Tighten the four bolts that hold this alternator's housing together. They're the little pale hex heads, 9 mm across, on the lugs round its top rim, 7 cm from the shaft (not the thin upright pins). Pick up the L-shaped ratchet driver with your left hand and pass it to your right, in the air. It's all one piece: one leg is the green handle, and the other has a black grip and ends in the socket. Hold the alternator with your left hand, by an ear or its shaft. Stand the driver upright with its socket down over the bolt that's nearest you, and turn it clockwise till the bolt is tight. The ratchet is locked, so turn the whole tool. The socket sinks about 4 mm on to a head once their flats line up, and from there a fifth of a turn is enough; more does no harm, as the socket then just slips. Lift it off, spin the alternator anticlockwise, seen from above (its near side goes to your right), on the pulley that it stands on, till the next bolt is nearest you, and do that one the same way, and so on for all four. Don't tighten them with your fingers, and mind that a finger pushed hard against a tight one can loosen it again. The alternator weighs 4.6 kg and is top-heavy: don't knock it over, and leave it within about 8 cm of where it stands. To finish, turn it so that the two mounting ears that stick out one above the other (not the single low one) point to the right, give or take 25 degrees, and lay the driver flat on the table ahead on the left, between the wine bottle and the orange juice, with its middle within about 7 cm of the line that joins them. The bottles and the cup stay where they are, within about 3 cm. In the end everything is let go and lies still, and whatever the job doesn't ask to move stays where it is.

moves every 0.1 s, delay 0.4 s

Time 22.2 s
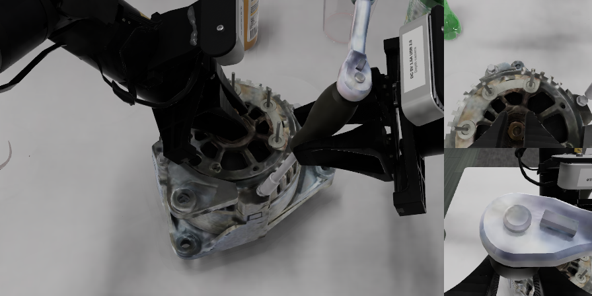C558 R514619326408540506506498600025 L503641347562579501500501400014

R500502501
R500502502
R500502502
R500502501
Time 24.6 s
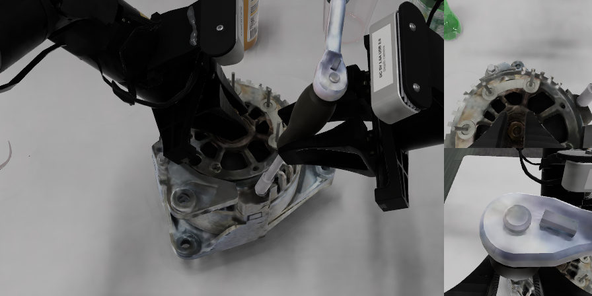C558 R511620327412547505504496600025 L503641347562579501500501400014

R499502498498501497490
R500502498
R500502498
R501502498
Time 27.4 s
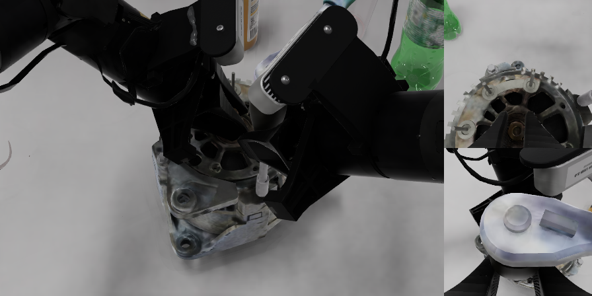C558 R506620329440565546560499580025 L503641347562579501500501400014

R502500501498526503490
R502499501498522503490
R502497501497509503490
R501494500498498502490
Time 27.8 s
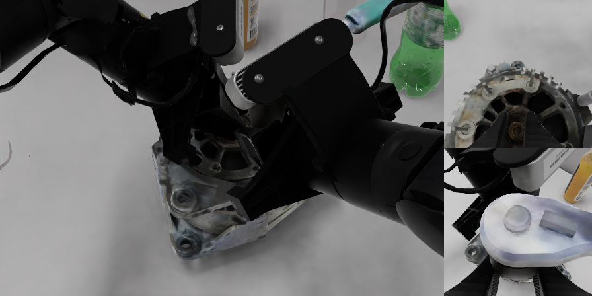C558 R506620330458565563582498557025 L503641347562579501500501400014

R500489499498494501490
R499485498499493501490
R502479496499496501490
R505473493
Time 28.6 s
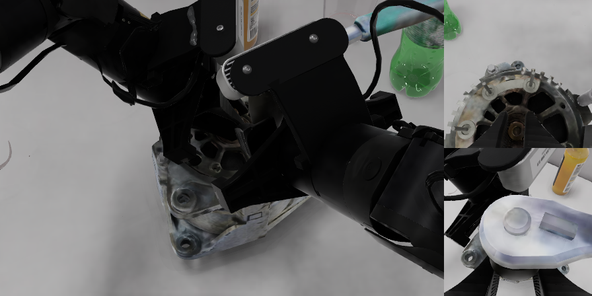C558 R506620330462567564586499552025 L503641347562579501500501400014

R502475498503501505490
R502475499503501505490
R502475499502502504490
R503476498502502504490
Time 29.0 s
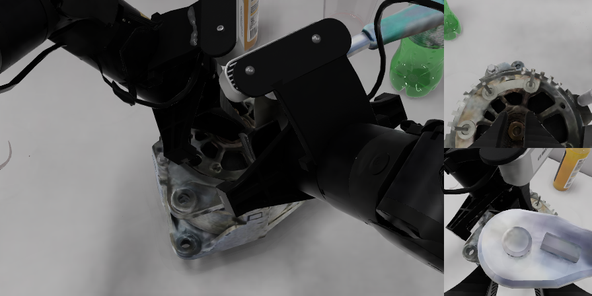C558 R507620329462569562585499552025 L504641347562579501500501400014

R502475499503501504490
R502475499503501505490
R502475499503501505490
R502475499503501504490
R502476499503501504490
R502476499503501504490
R502475499503501504490
R501477499503501504490
R501477499503501504490
R500477500503501504490
R499479500503501504490
R495489503502499503490
R495498503
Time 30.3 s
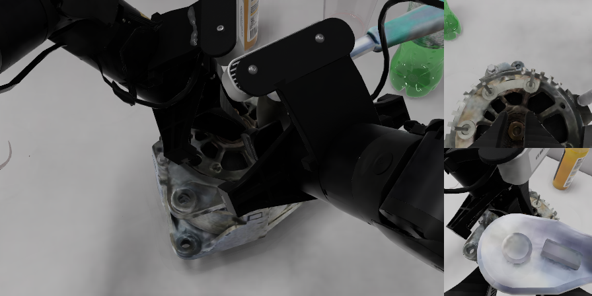C558 R507619329462569562586500552025 L504641347562579501500501400014

R496501503
R496501503
R497501502
R498502502
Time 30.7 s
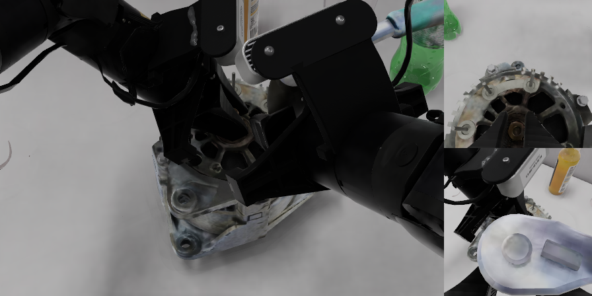C558 R508613328462567564586502550025 L504641347562579501500501400014

R500502501
hold
hold
hold
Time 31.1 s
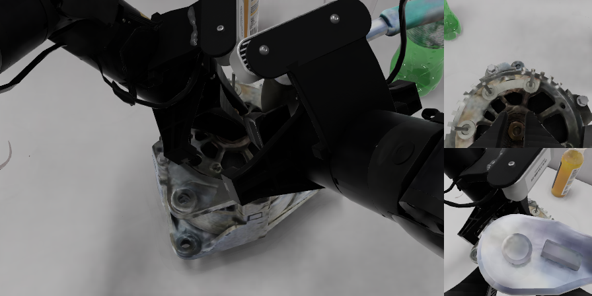C558 R507613328461566564586502551025 L504641347562579501500501400014

R507499498500499499490 L500501504500495500490
R512497494500498498490 L499501506500490500490
R520495491497491494490 L497501510500479499490
R526495489494486490490 L495501514499470499490
R530497490493480490490 L493501514499464499490
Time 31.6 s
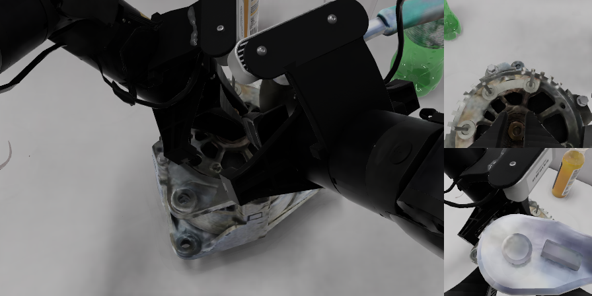C558 R507614328460566564586501552025 L504641347562579501500501400014

R529497490493476492490 L491500513499461499490
R530496492495476496490 L488501512499460499490
R529496492497477500490 L487501510499460499490
R524496493499483503490 L485500510499462499490
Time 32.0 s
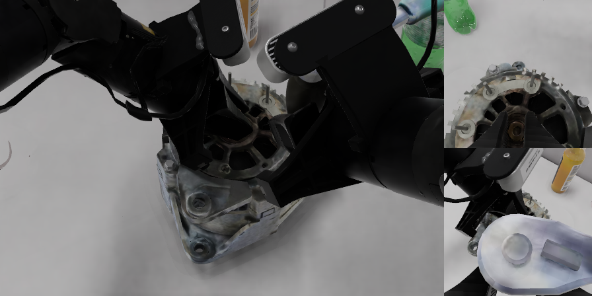C558 R514613327459571557580498560025 L504641347561578513519501402014

R519496494500489504490 L484500509499464498490
R510498493499494503490 L483501507498466499490
R504500493498497502490 L482502505497466499490
R499501492498498501490 L481502503497465500490
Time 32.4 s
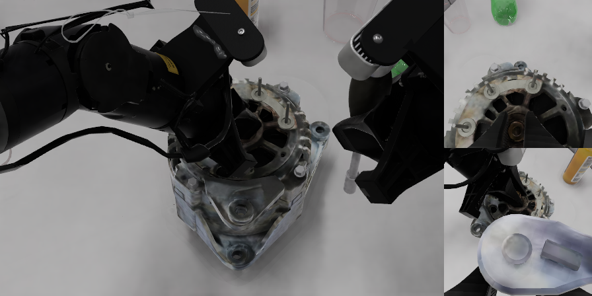C558 R525612326450576543564498577025 L505641348552578535555501417014

R498501492 L480502502496464500490
R498501493 L479502502496468501490
R498501493 L481501501496473500490
R498501494 L481501501496480500490
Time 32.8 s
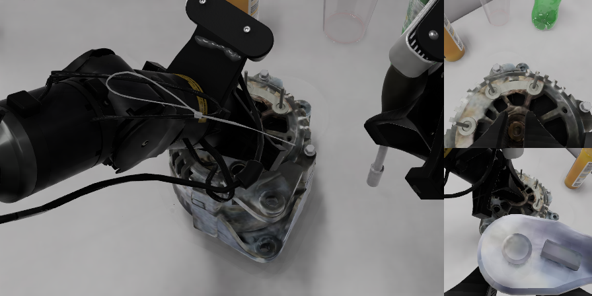C558 R529611326446574540558498581025 L504640349539576552579500439014

R498501496 L482501501496485500490
R499500498 L488501499496487500526
L494501497496488500526
L494500498497490501520
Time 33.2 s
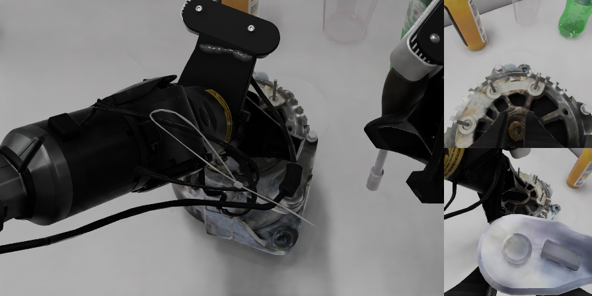C558 R529611325445574539558500581025 L503640350527576560591500459014

L495495501500495502500
L492495503500496503500
L490495503500496503500
L490495503501496503500
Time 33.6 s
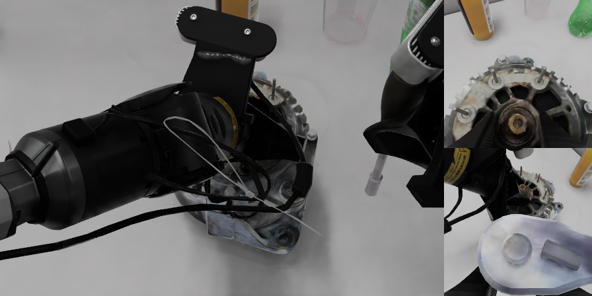C558 R529611324445574539558500582025 L503642348523578559594497466037

L490494503501496503500
L491494503501497503500
L493495503
L497495503
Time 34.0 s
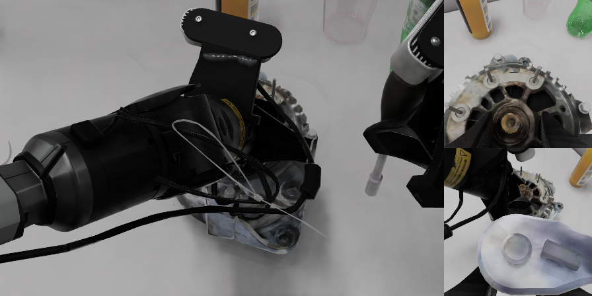C558 R529611324445574539558500582025 L504642348523578558594497467038

L499495503
L500496502
L500497501
L500498501
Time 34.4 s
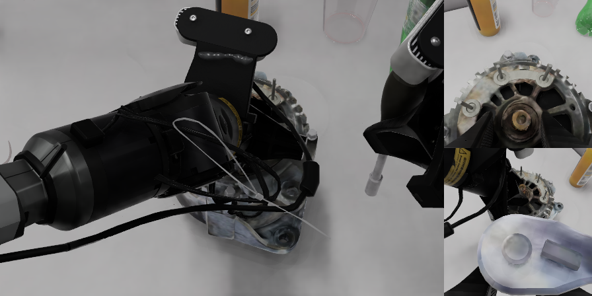C558 R529611324445574539558500582025 L502642348519579559595500470038

hold
hold
hold
hold
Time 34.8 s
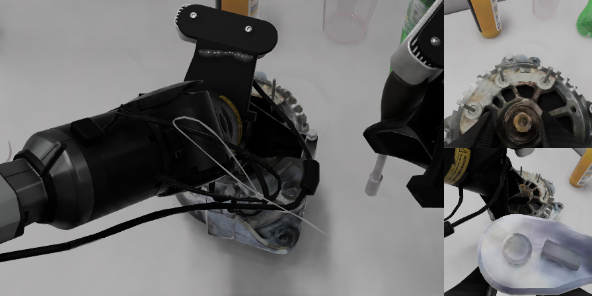C558 R529611324445574539558500582025 L502642349519578559595500470038

hold
L500498503499505500500
L499498505498510500500
L504499503495522502500
L509499501494531503500
R492501501500494501490 L513499498495540503500
R484502503500488502490 L514499497496544503500
R474503504503475506490 L512501496499547501500
R469505506506465510490 L509504494500548500500
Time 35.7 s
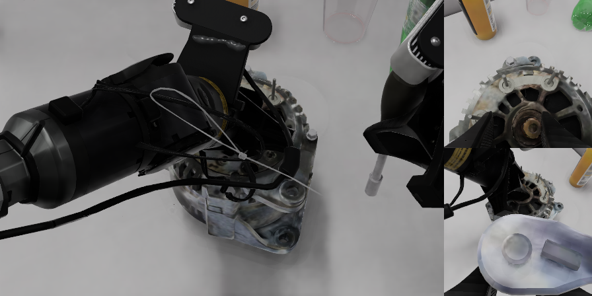C558 R529611324445574539558500582025 L501641350526582551588502453038

R469506505510461517490 L507507492502549497500
R471506503513460522490 L507506491503548493500
R475506500512468523490 L506505491503546489500
R477507497510475521490 L506504491502543486500
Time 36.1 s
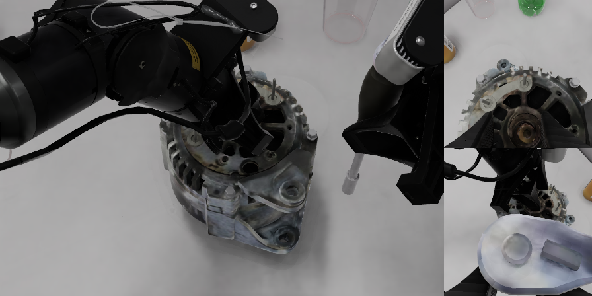C558 R523611325436571530544502590025 L503639351543583535560502420038

R482508494506485514490 L506503491500532488500
R487509493502492508490 L506503491498523490500
R490509493500496504490 L505503492497513494461
R491509494499497502490 L505503494497507497461
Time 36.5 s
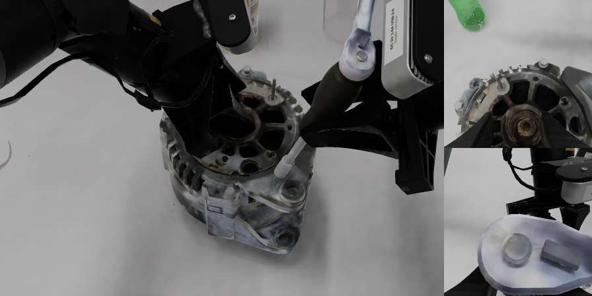C558 R515614327416553509507494600025 L504640350561579510513503401038

R493508495 L504503495497503498475
R496506496 L504503499498500498487
R497505496 L504503500499500498487
R498504496 L504503500499500498487
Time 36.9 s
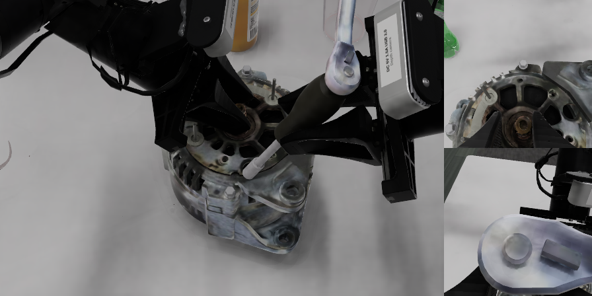C558 R511616327411546505500489599025 L505640349568573494489503401019

R498504496 L504503500
R498504496 L504503499
R498503496 L503503499
R499501496 L503503500
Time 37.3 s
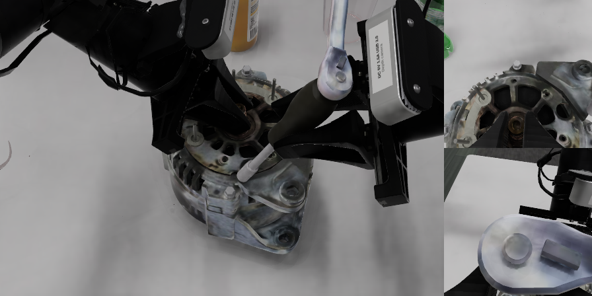C558 R510617326411546505500489599025 L505640348568573493487502401013

R499500497 L503503499
R500500498 L503502499
R500500499 L503502500
L502502500
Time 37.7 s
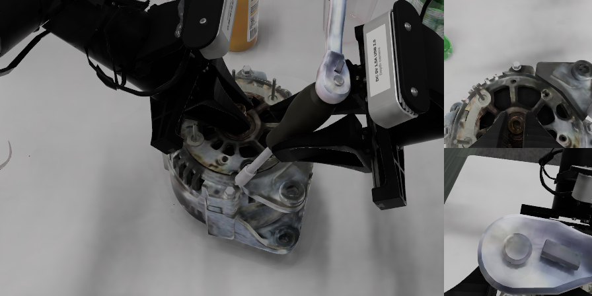C558 R510618326411545504499490599025 L505640348569572492486502401013

L502503499
L503502499
L503502499
L502502500
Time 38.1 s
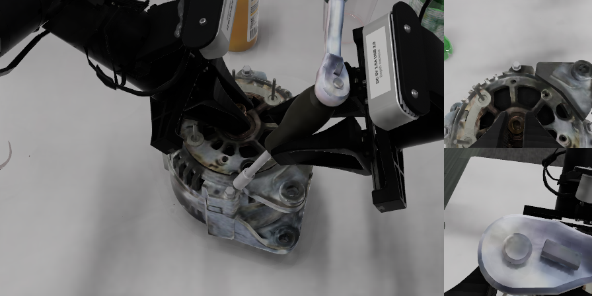C558 R510618325411545503498490600025 L505640348569572492486502401013

R499503500499503500490 L503502499
R497507500499505500490 L503502499
R497509501499505500490 L502502500
R497507502501503500490 L502502500
R498504502 L502502500
R498503502 L503502499
R499502502 L503502499
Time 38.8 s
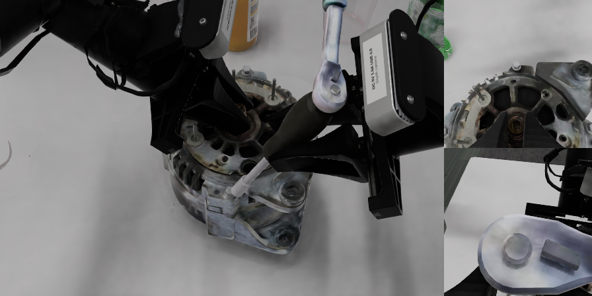C558 R509620325411545503500493600025 L505640348569572492486502401013

R500502503 L502502500
R500502502 L502502500
R500502502 L503502500
R500502502 L503502499
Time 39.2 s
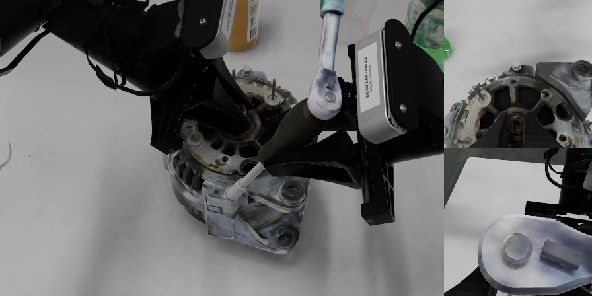C558 R509621325410544505501492600025 L505640348569572492486502401013

R500502502 L502502500
L502502500
L503502499
L502502500
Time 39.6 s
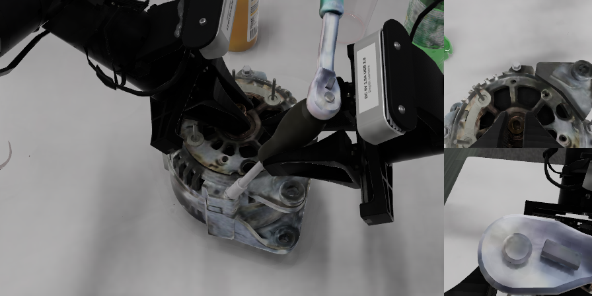C558 R508621325410544505502492600025 L505640348569572492486502401013

L502502500
L502502500
L502502500
L503502500
R499501501 L503502500
R498501501 L502502499
R497502501 L502502500
R496502501 L502502500
R495501501499501497490 L503502499
R493500501499500495490 L503502499
R489500501498500490490 L502502500
R487500501498500487490 L502502500
R487501501497500486490 L503502499
R489502500496500486490 L502502500
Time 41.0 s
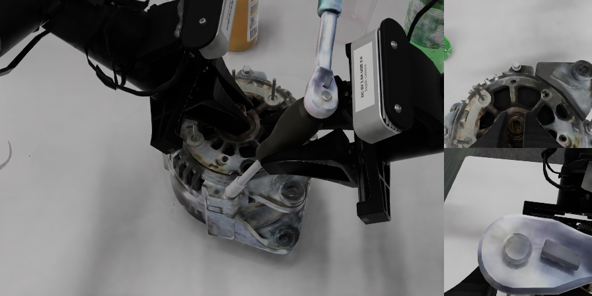C558 R508621325411545506502492600025 L505640348569572492486502401013

R491502500496501487490 L502502500
R492502500496501488490 L502502500
R495502499497501492490 L502502500
R498502499498500495490 L503502499
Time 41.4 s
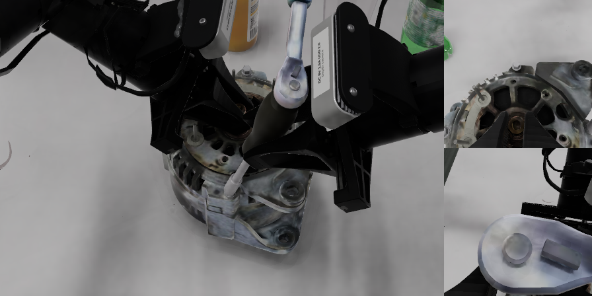C558 R504621327418558505501494600025 L505640348569572492486502401013

R500502498 L503502499
R500502498 L502502500
R500502498 L502502500
R500501498 L503502499
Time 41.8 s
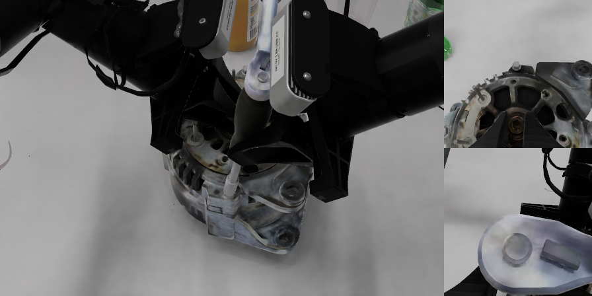C558 R502621327424565504502496600025 L505640348569572492486502401013

R501501499 L503502499
L503502500
L502502500
L502502499
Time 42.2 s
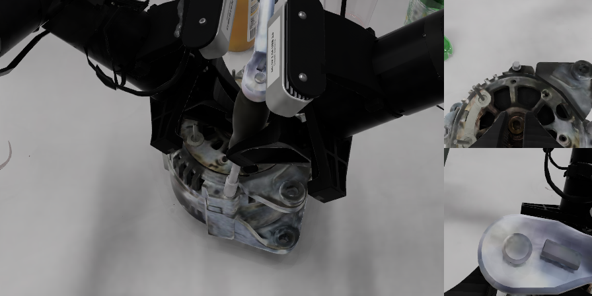C558 R502621327425566504501495600025 L505640348569572492486502401013

L502502500
L503502500
L502502499
R499500500499505499490 L502502500
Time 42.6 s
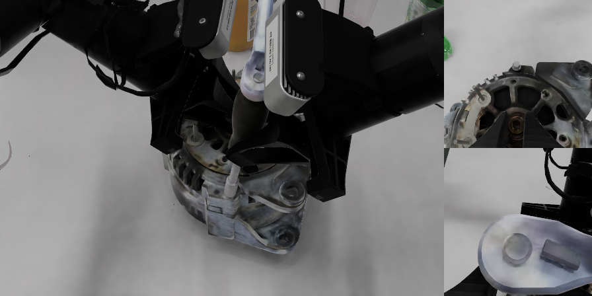C558 R502621327425566503501496600025 L505640348569572492486502401013

R498500500498510498490 L503502499
R495500502497520496490 L502502500
R494500503496528495490 L502502500
R494499503496534495490 L503502500
R495499503496536495490 L503502500
R497499502497537498490 L502502500
R499499502498537500490 L502502500
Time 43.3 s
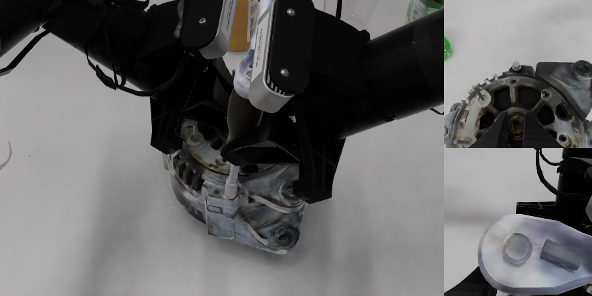C558 R501621327428569511514498599025 L505640348569572492486502401013

R501499501498537502490 L503502500
R502499500499537503490 L502502500
R503500499499536503490 L502502500
R503500499499535503490 L503502499
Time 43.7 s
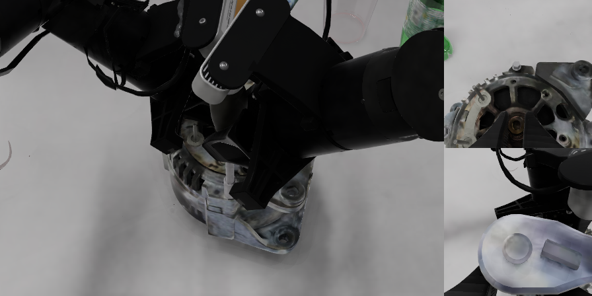C558 R499621329442574534550499587025 L505640348569572492486502401013

R503500499499527502490 L503502499
R502499499499521503490 L502502500
R501497498499507502490 L502503500
R500494497499496502490 L503502499
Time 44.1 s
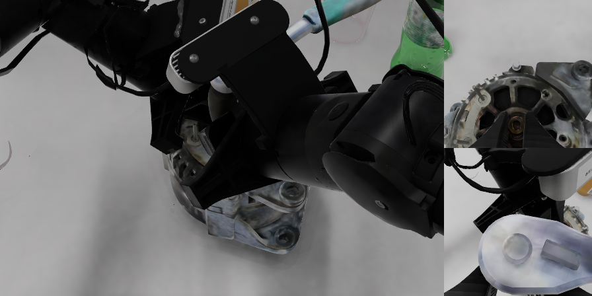C558 R499621330460574554580499560025 L505640348569572492486502401013

R499489497499492501490 L502502500
R498485496499491501490 L502502500
R502479493500494501490 L502502500
R505473490501496502490 L502502500
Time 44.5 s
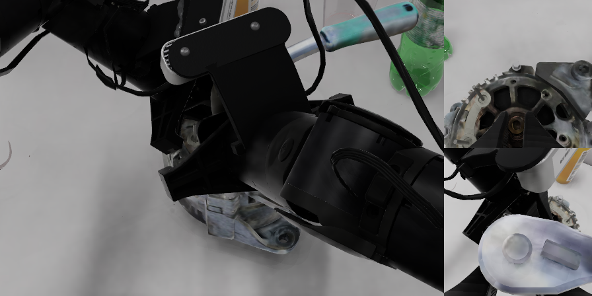C558 R499621330470573561590500544025 L505640348569572492486502401013

R505474491501498502490 L502502500
R504475492502499503490 L502502500
R503475494502499504490 L501502500
R502475494503499504490 L501502500
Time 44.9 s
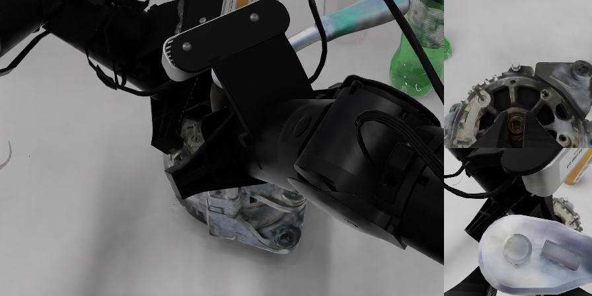C558 R499621330467576557586499551025 L505640348570571491487501401013

R501476494503499504490 L501502500
R501475495503499504490 L501502500
R501475495503500505490 L501502500
R500477496503499505490 L500502500
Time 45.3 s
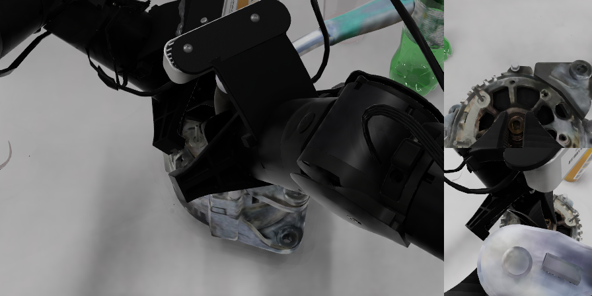C558 R500621330468577556586499551025 L505640348570571491487501401013

R499477496503499505490 L500502501
R498478497503499505490 L500502501
R499478497503499505490 L500502501
R497484499503499504490 L500502501
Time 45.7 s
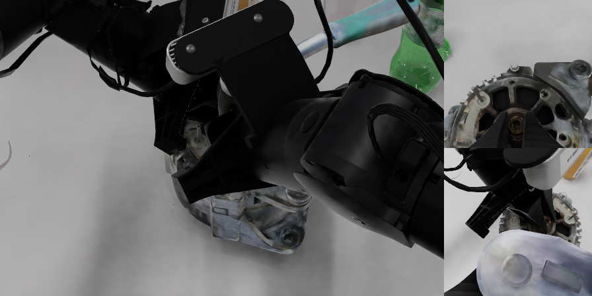C558 R501620329468577555586499551025 L506640348570571491487501401013

R494493503503498502490 L500502500
R494499504 L499502500
R496501504 L500502501
R497502503 L500502501
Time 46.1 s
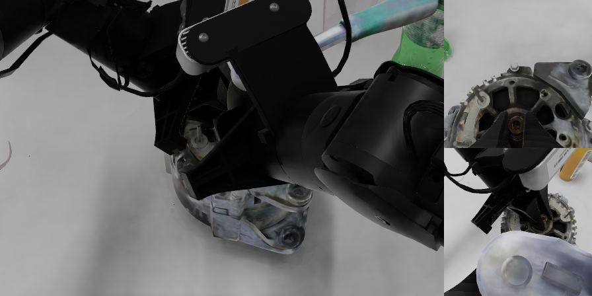C558 R502615327467576556587501550025 L506640348570571491487500401013

R498503502 L499502501
R500503501 L500502500
R501502501 L500502501
L500502500
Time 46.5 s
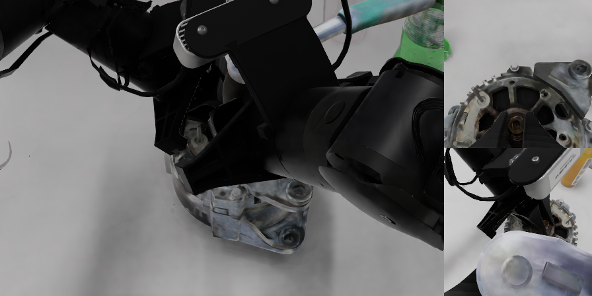C558 R501613328464574557586502551025 L506640348570571491487500401013

L499502501
R507499497500499499490 L499502504500495501490
R513497494499497498490 L500502506500491501490
R525496492497488495490 L498502511500480501490
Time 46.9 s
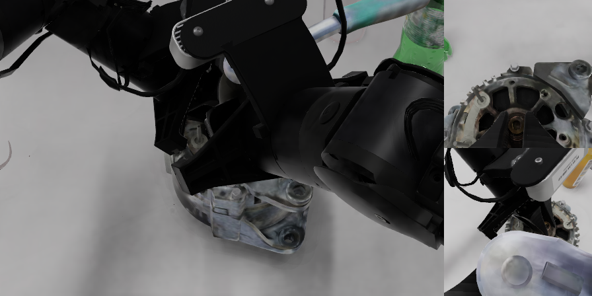C558 R500614328465574557586501552025 L506640348570571491487500401013

R535494491494481492490 L496502516500471500490
R543496492493476492490 L494502516500464500490
R545497492494474494490 L491502516500461500490
R548496494496477499490 L487502515500459500490
R550496495498480502490 L484502515500459499490
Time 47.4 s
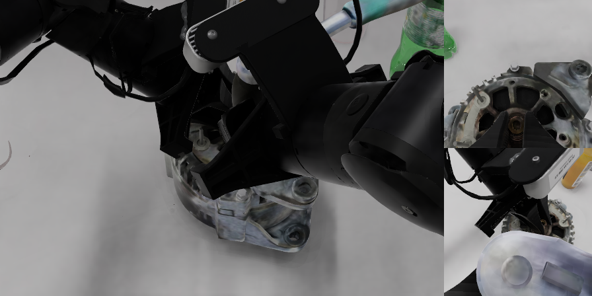C558 R505613327463576554581499558025 L506640348570571497496500400013

R540498495498488503490 L482501514500461499490
R528498495499494504490 L480501513499462499490
R513498495499498504490 L479501513499466499490
R503498494498499503490 L477501512499470499490
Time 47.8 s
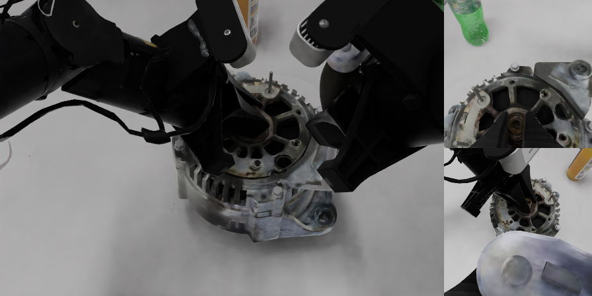C558 R521612326456581539564497577025 L508640348567571522531500405013

R499498494498499503490 L477502511499474499490
R498498494498500503490 L476502509498476500490
R498498494498500503490 L476502507497475500490
R498498495498500503490 L475503506497474501490
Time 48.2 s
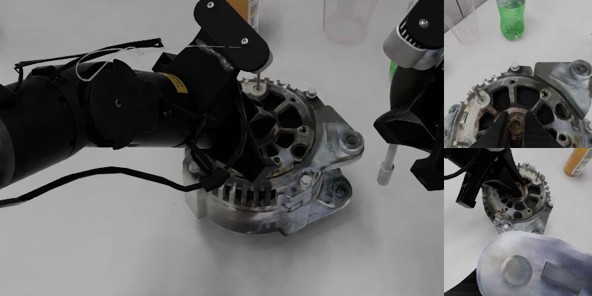C558 R531611326452580536558497582025 L508640348556570544562501421013

R498499495498500502490 L474503505496469501490
R499500497 L473503504496464500490
R499500498 L472502503496458500490
L471502502496454500490
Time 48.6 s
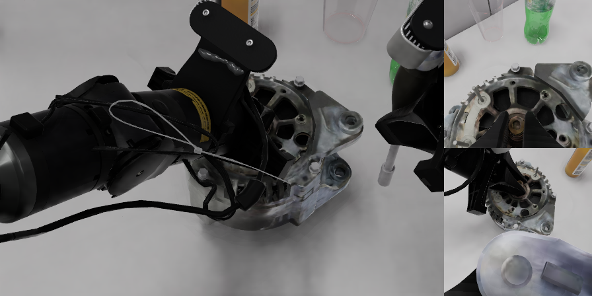C558 R531611326451580536558498582025 L508640349546569556576501435013

L471502501497453499490
L471502500497453499490
L472501499498454498490
L473501497498455498490
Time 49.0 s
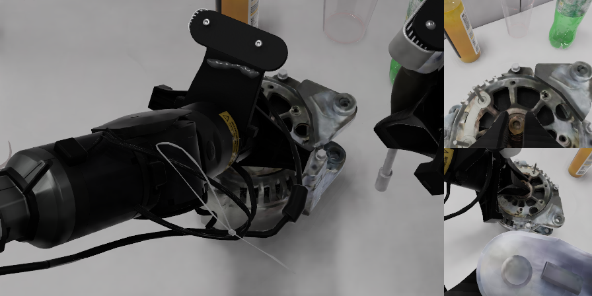C558 R531611325450579535557500582025 L507640349530569565591500458013

L474501497498463498490
L476501496498470499490
L477501496498478499490
L478501496499483499490
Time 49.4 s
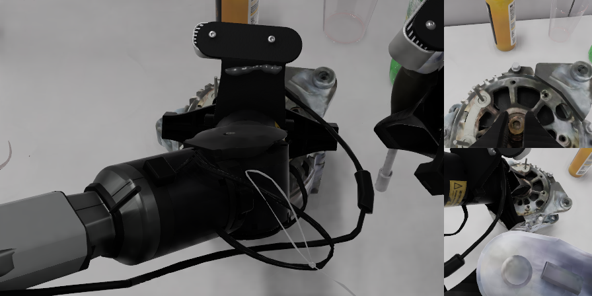C558 R531611325450579535557500582025 L505640349503570571600500495013

L486501498499486499527
L493500500499487499527
L492499501499489500520
L490493504501493502500
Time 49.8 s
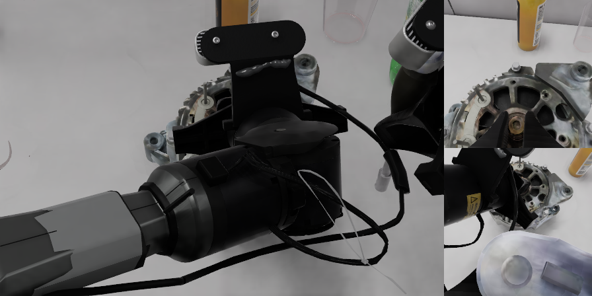C558 R531611325450579535557500582025 L504640349490570571599499515013

L488493504501495502500
L487493504501495502500
L487493504501496502500
L487493504502496502500
